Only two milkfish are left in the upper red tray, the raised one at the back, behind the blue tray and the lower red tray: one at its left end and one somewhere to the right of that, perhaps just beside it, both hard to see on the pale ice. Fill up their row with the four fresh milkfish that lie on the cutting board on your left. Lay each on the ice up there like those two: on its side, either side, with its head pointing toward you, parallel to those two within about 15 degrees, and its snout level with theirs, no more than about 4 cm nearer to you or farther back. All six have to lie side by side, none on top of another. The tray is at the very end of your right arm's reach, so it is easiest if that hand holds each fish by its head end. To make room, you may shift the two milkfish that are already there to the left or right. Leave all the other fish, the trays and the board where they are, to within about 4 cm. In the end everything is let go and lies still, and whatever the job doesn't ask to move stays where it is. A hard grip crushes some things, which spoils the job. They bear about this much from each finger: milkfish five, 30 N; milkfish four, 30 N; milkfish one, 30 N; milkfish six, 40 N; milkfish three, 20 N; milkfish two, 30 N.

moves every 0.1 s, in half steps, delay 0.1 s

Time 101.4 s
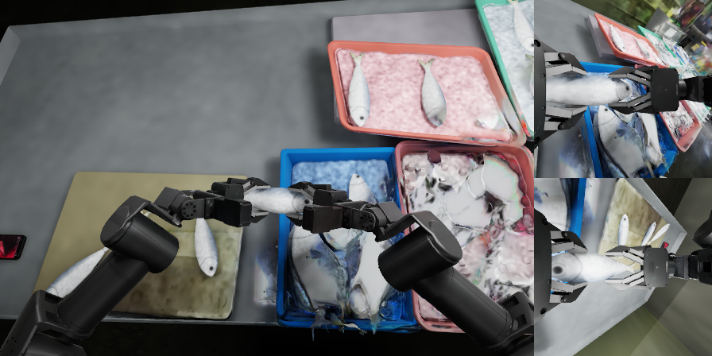C564 R494695326425552541512450586052e591686242 L481695328569567529487550414054e389667246

R500500500500500500494
R500500500500500500504
hold
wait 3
R500500500500500500490 L502500499499500498524
R500500500500500500504 L502500499499500498524
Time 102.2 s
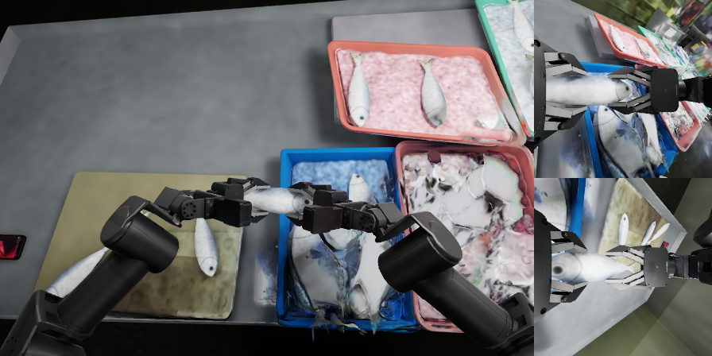C564 R494695326425551541513450586051e591686241 L481695327569566528487550414060e389667246

L498502501500500500517
L496504501501500502505
L496504501
L498502501
hold
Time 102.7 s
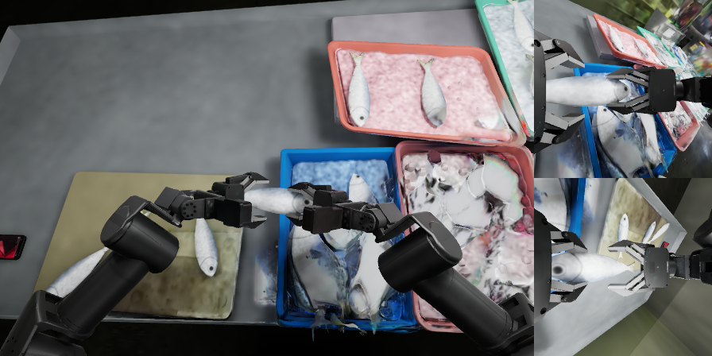C564 R494695326425551541513450586051e591686241 L481695328569566528487550414078e388666245

L493498498
L488492496
R513494512496508501500 L470476488
R524490523494516502500 L454462481500498500500
R542480544491528504500 L425468477496490501500
R556476558487538505500 L406480474493484503500
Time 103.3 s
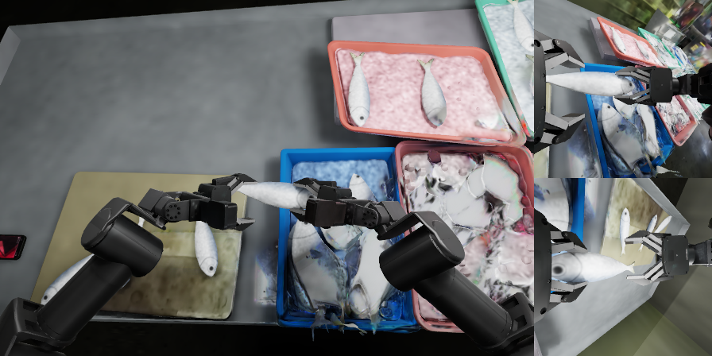C564 R499694330430553547523455586051e589687242 L471689324568567529490548413078e382655240

R567470569488546509500 L384502471490478506500
R568468572488548509500 L375516469488474507500
R571474574487550511500 L383528468486478508500e481248484
R541480546495528508500 L421524477488486507500
R542486544494528507500 L411530474486482508500
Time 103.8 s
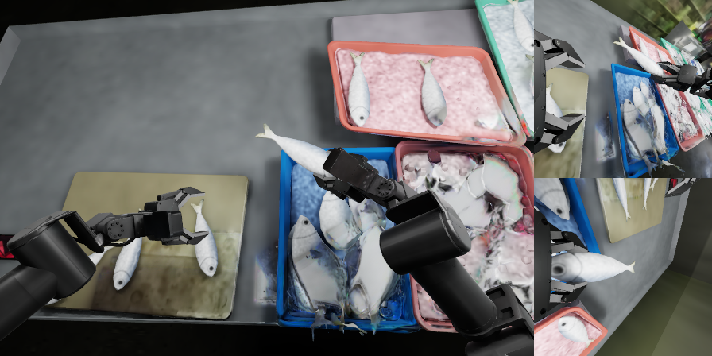C564 R515689347448555565558467574051e580687247 L444690318560572535506540409078e372619229

R562492562489542511500 L392530469486476503500
R573486575490550514500 L370530473485474506500
R573492575491550516500 L373530471484472504500
R573494575491550516500 L375530471484472502500
R575500572494550517500e444482534 L377532470485474501500
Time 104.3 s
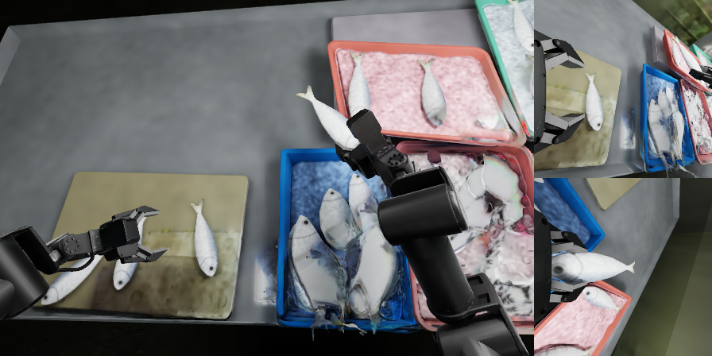C564 R533689364473558577587481545051e569686254 L415698311551578538526528408078e375602225

R573502573496550519500e446478533 L377532470485474501500
R575510572494548519500 L377534470485474499500
R570512572497548520500 L377534470485474499500
R565510563499542515500 L379538469487472499500
R558510551499534513500 L379538469486474497500
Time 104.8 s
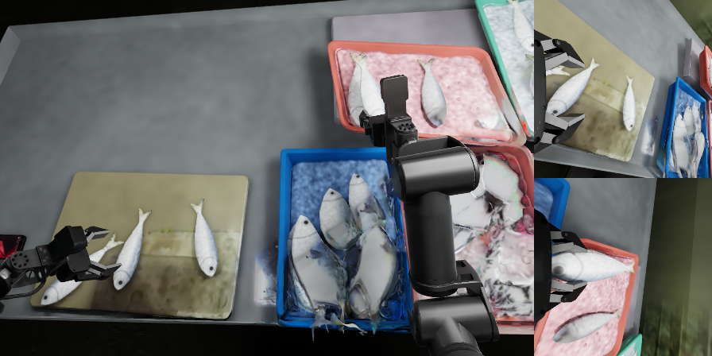C564 R552692382500558582600496503051e560680261 L384706303542582539547516413078e375604223

R531506531499520509500 L378542467484474498500
R516500515501510504500 L377542470486474497500
R503498507 L382542470488474496500
R500498504e527494503 L383544470488474496500
Re533494502 L405536474488480496500
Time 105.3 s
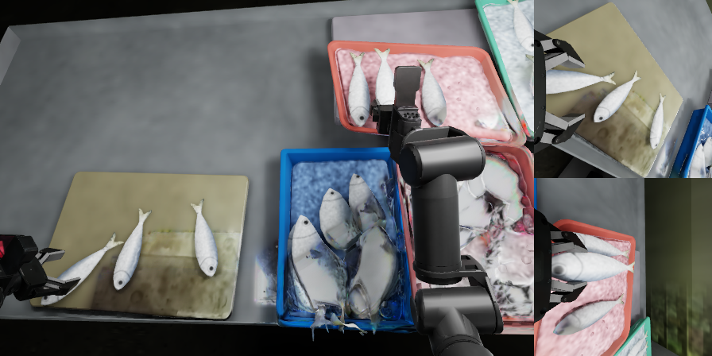C564 R555693386505558581600501493051e561677264 L353716296537585537566503425078e372615223

R509496501 L420530481490484497500
R501496502 L457514495497490499500
R498496501 L487504501
hold
hold
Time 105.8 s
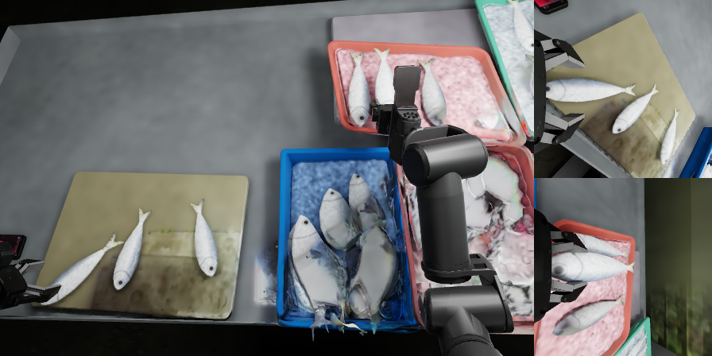C564 R556693387505558582600500493051e564677265 L343719293536586536572500430078e371623224

hold
hold
hold
hold
R504520516 L511526511
R506542532 L519550521
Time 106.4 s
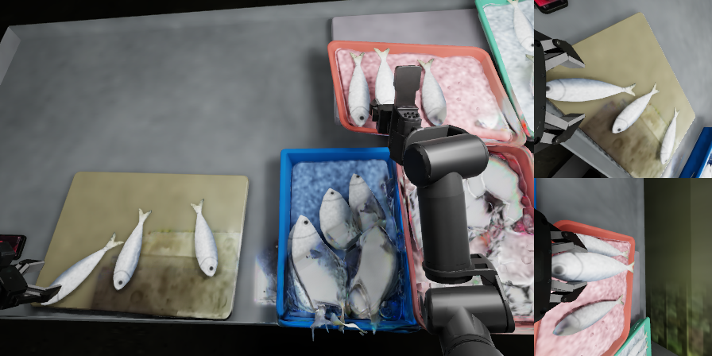C564 R556693388505557582600501493051e565676265 L343721294535587536572500430078e371626224

R508560533 L530564527500502500500
R508558531e519478516 L527564532
R505548519e523482510 L525552531
R510540509 L519540527
R501528502 L510522520
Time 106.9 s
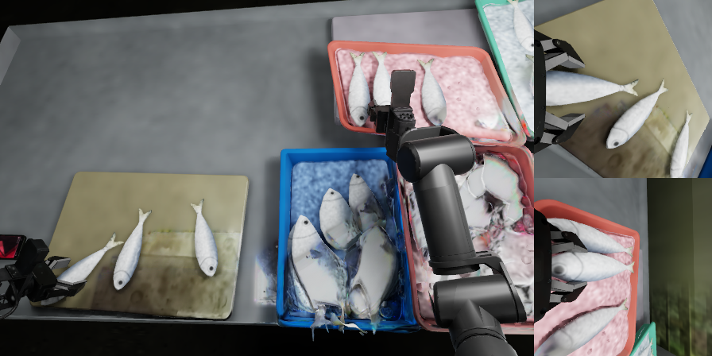C564 R558706395505557582600500493051e568673267 L350737299535587535571499429078e371637226

R499520498 L505514513
R497512499500498500514 L501504508
R499508498497498499510e511496500 L501500504
R501506497497500499506e511496502 L499498503
R502506499 L499498503
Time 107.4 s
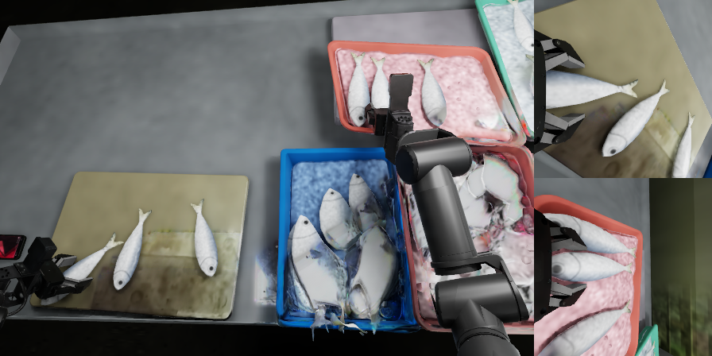C564 R558707395505557582600500494060e568673267 L351739301535587535571500430078e372640226

R499508498
R501506497
R501504497 L499498503500500500468
L499498503500500500468
L500500500500500500478
